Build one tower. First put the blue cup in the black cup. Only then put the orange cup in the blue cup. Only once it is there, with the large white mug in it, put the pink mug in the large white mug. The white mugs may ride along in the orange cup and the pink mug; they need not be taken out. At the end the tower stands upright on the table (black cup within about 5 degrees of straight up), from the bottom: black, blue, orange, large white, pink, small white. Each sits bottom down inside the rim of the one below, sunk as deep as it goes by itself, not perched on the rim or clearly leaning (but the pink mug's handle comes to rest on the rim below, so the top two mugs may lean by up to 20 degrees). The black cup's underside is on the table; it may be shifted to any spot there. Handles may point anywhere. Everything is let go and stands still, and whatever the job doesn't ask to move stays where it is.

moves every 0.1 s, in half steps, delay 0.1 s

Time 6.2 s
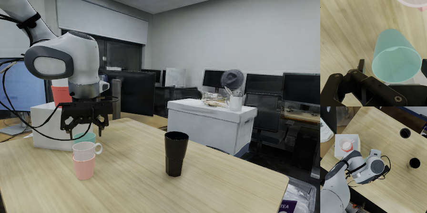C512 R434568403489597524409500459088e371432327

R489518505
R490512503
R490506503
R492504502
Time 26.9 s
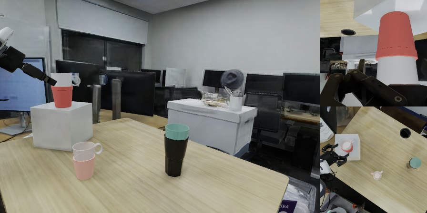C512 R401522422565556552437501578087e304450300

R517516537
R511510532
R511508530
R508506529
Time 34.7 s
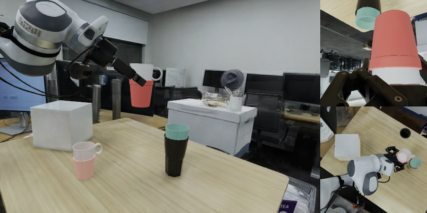C512 R488515392581557513482503598076e342440346

R579506494506518500490
R581506493508520500490
R584510495508522500490
R586512494506524498490
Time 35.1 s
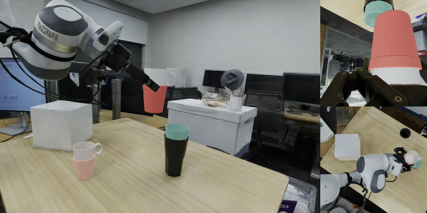C512 R499518388581558505491503600076e350442353

R581510493506522498490
R570508497505520496490
R558508500505516496490
R549506505505514496490
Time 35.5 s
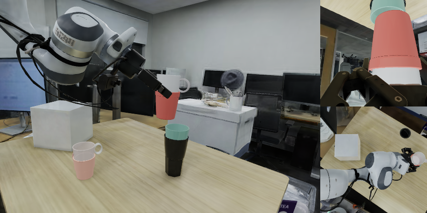C512 R508522385581559498501503600076e357444357

R543504506505512495490
R540502507505510495490
R538500508505508495490
R536500509505508496490
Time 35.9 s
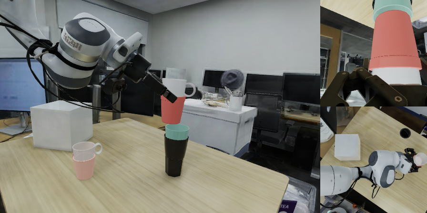C512 R512525384581559494505503600076e361447361

R536498509505508496490
R534498509505508496490
R530494512507506496490
R525490514507504496490
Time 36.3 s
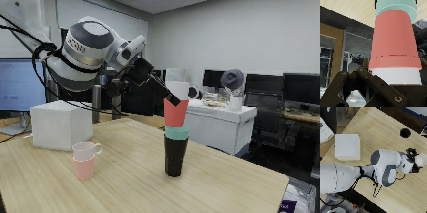C512 R514526383581558492508503600076e363448362

R521488515507504496490
R519488515507504496490
R519488515507502496490
R519488515505502496490
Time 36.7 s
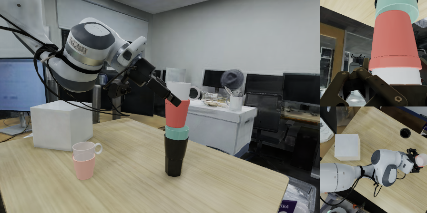C512 R515527383581558491509503600076e363449363

R516490514
R511492509
R505496505
hold
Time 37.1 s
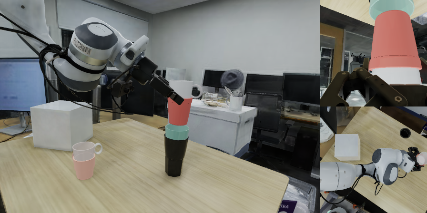C512 R517525385582557492509501600076e364450364

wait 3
R497518497
R496538495
R496558495
R496568495
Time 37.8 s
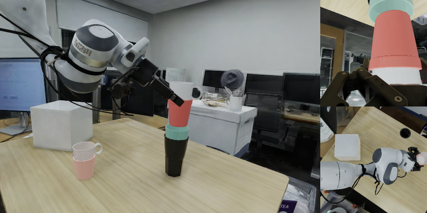C512 R517528385581558491510501599076e365451365

R497554497
R497548497
R498540499
R498534501
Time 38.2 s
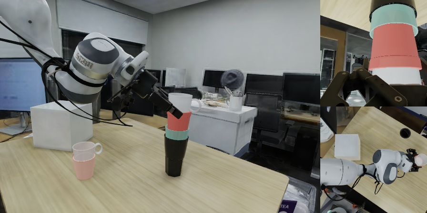C512 R517536384581558490511502599076e366456369

R498530501
R498522501
R496518501
R497516503
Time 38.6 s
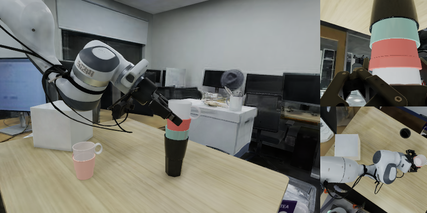C512 R517541384581558489511502599076e367459372

R497516503
R497516503
R497512503
R497506503
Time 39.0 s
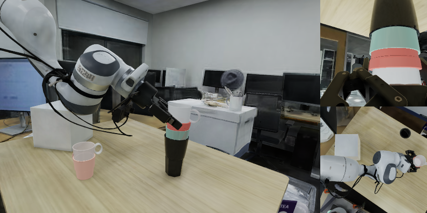C512 R517544384581558489511502599076e368461374

R497502503
R497498503
R497498503504496499490
R496498501
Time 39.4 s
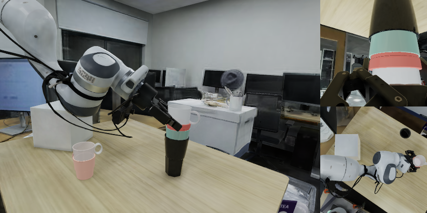C512 R517545384581557490511502599076e368462374

R496498499
R496498499
R496498499
R496498499
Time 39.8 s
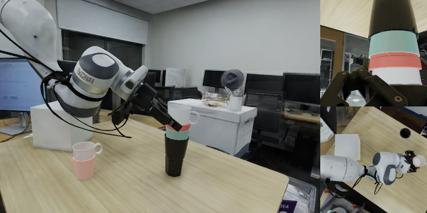C512 R517545384582557492510500600076e368462374

hold
hold
hold
hold
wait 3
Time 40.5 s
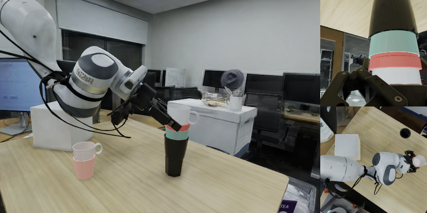C512 R517545384582557492510500600076e368462374

hold
hold
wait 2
R500500500500500500514
R500500500500500500512
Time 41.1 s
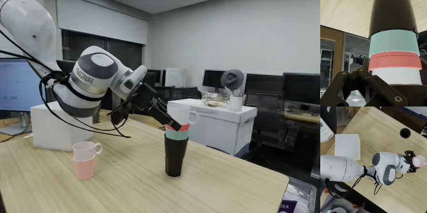C512 R517545384582557492510500600076e368462374

R500500500500500500512
R500500500500500500507
hold
hold
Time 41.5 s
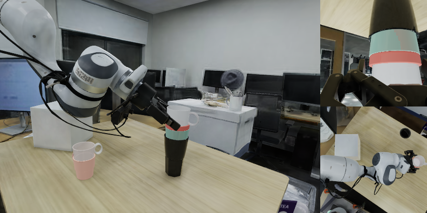C512 R517545384582557492510500600087e367461374

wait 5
R480486502500500508500
R459470503502500514500
R432462501502500522500
R412460498502498529500
R401466495501496533500
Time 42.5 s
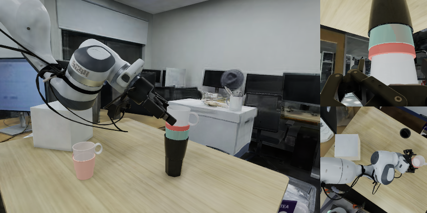C512 R511539385579561491512500599087e363454367

R393482489502496537500
R390496486503494539500
R391506483503494539500
R391516483502494537500
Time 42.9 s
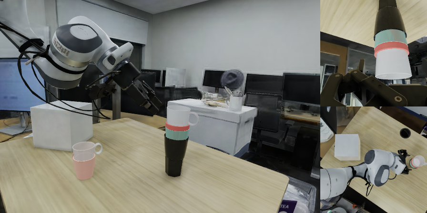C512 R498534384571570492512499599087e357442353

R393524483502494535500
R397528482501494533500
R399530483501496533500
R401526482501496531500
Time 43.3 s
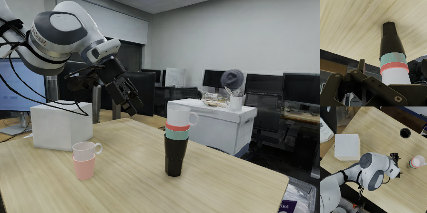C512 R483537381558581495511499599087e353434338

R408520483500496529500
R409520480499498527500
R410520478499498527500
R412518477497498526500
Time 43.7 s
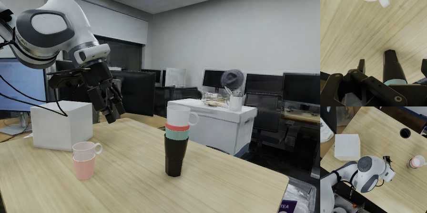C512 R468543380542590497511498599087e349432330

R414518477497498526500
R419516477499498525500
R427514479500498521500
R442508479499498517500
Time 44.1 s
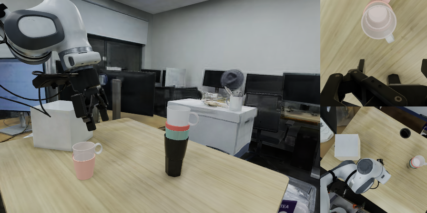C512 R453549378526597498511499599087e346432327

R455506482499498513500
R466504483499498511500
R473502485498498509500
R478500488500498506500
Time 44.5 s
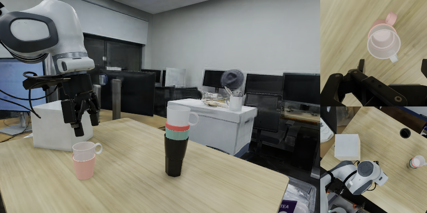C512 R447553377518598499510500599087e345432325

R483498490
R485498490499498504500
R485498490
R487498491499498504500
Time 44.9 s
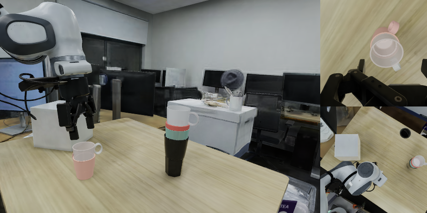C512 R444555376516599499510500599087e345432325

R490496493
R494492493
R498490494
R499488496
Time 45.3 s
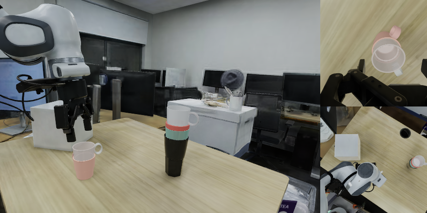C512 R442556376514599499510500599087e345431324

R501486496
R501486496
R501486496
R501488498
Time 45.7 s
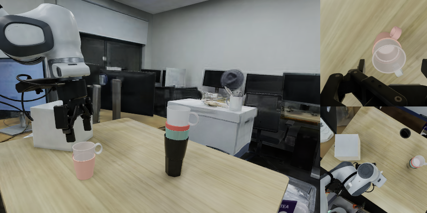C512 R442556375514599499510500600087e345432324

R502490499
R501494502
R501496502
hold
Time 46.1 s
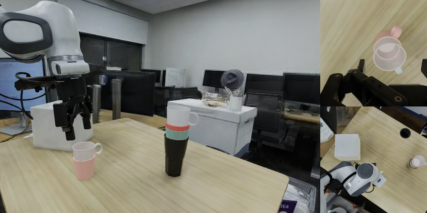C512 R442554375514599499509500600087e343432324

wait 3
R506526498
R510548497
R512566497
R516574498
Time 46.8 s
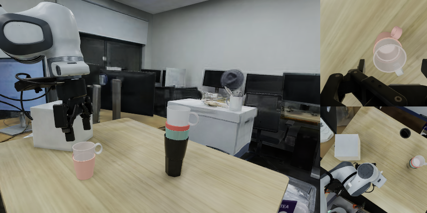C512 R442556375513599499509500600087e345432324

R516572498
R513562502
R511546503
R510538506
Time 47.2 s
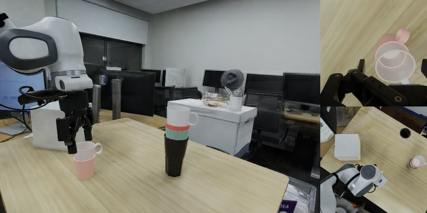C512 R443564374512599498508500600087e353431325

R507532504
R508532506
R507532504
R507532504
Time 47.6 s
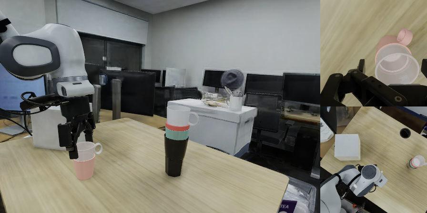C512 R444568374512599498508501600087e359431326

R505532505
R504526505
R504520507
R502514508
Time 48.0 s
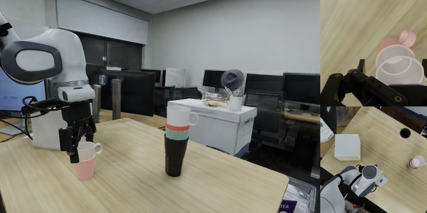C512 R445571373512599498509501600087e362431326

R504510507
R504508507
R504508507
R502508506
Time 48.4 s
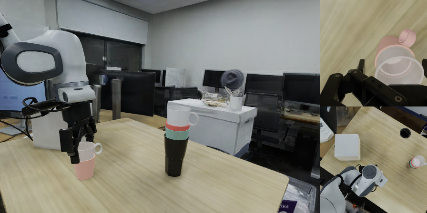C512 R445571374513599498509501600087e362431326

R499508502
R498506499
hold
hold
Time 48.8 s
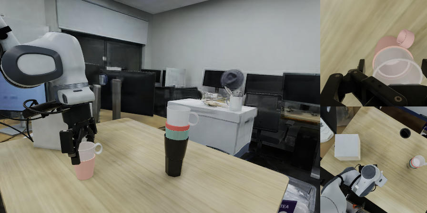C512 R445572375514599499510500600087e364431326

hold
hold
hold
R500498500500500500460
R500498500500500500460
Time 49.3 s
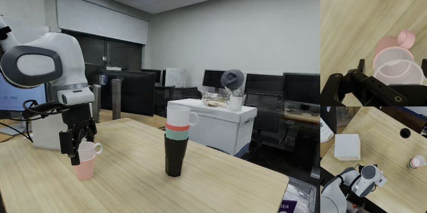C512 R445572374514599499510500600086e364431326

R500498500500500500460
R500498500500500500460
R500498500500500500460
R500498500500500500460
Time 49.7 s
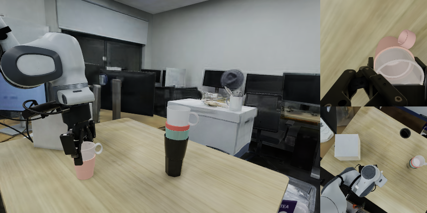C512 R445572374514599499510500600062e364431326

R500498500500500500460
R500498500500500500460
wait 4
R508470500
R516440499
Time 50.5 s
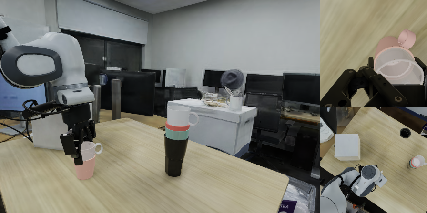C512 R445572374514599499510500600062e363431326

R542402501
R563372503
R581360506
R588360510
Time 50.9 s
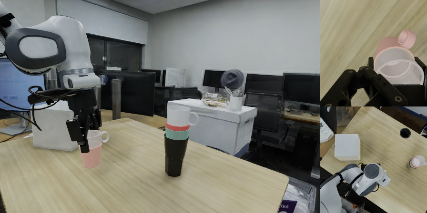C512 R452560374516599499511500599062e357431325

R593368511500496506490
R597376512500496508490
R607382509500496508490
R614386507500496508490
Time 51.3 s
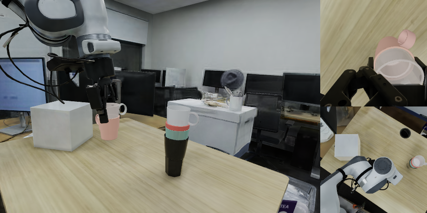C512 R465538376517598499512499599062e355431324

R623394507500496508490
R627400509498496509490
R634406512498496509490
R640412516501496510490
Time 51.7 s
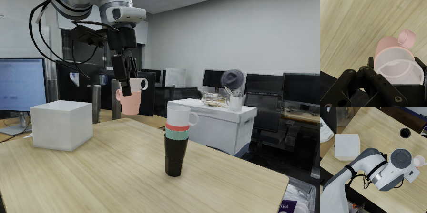C512 R480519377518598498511500599062e364431323

R637438519501498510490
R627466522501500510490
R613490524501500510490
R594502523500502508490
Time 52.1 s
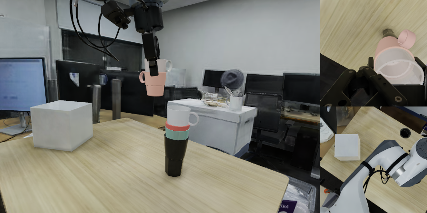C512 R497507379517598498509500600062e380434321

R575516522500502508490
R561524518500502506490
R549528513500502506490
R542528509497504505490
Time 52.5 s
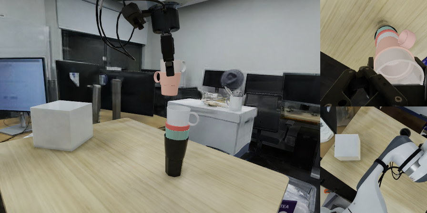C512 R506508383516599500508499600062e392438321

R537526504497504505490
R532524503497504505490
R532524501497504505490
R531524499497502505490
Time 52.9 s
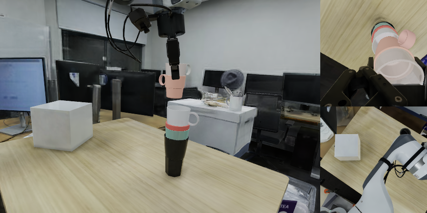C512 R510510385516599500508498600062e396441321

R530526498497502505490
R524524497495502504490
R519522495495504504490
R515518494495504504490
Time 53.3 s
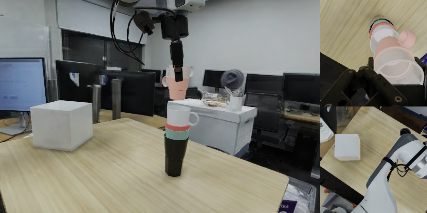C512 R512511386516599501508498600062e399442322

R512516492497504503490
R512514490497502503490
R512516490497502503490
R510514493
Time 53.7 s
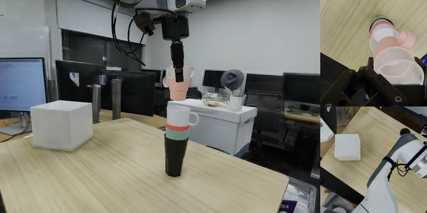C512 R513511385515599500509499600062e400443322

R508512498
R504506501
hold
hold
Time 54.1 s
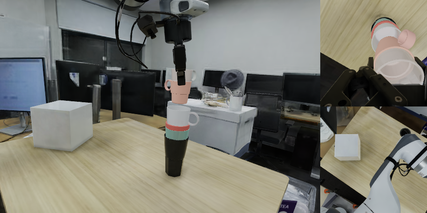C512 R514513385514599499509500600062e402444322

R498496499
hold
hold
hold
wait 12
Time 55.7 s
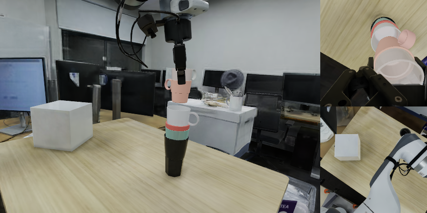C512 R514513385514599499509500600062e402444322

hold
hold
hold
hold
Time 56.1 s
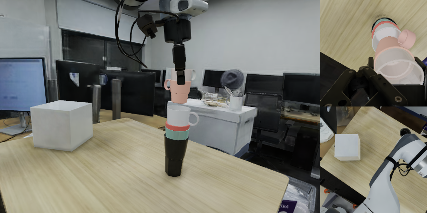C512 R514513384514599498510500600062e401444322

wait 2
R501516504
R500530506
R502530506
R504534507
R506532507
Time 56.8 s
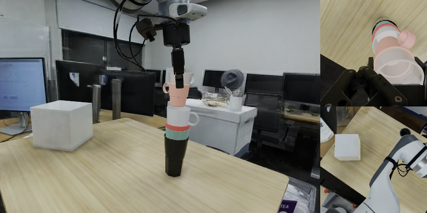C512 R513516384513599498509501600062e401444322

R508532506
R510528506
R510524506
R510522506
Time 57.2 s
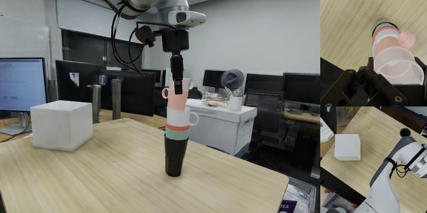C512 R512520384513599498509501600062e401444322

R510522507
R510522507
R512520507
R512516507
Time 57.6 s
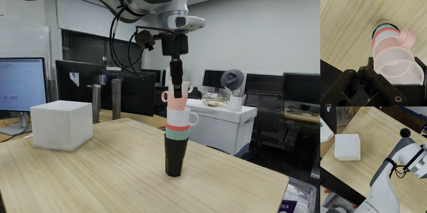C512 R512523384513599498509501600062e402444322

R512510507
R513508509
R513506509
R513506509
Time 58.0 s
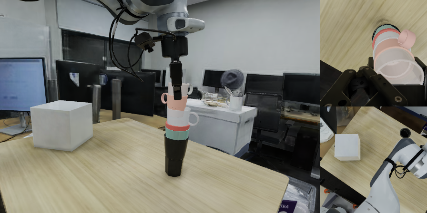C512 R512524384513599498509501600062e402444322

R512506507
R510506506
R505504505
R504500505
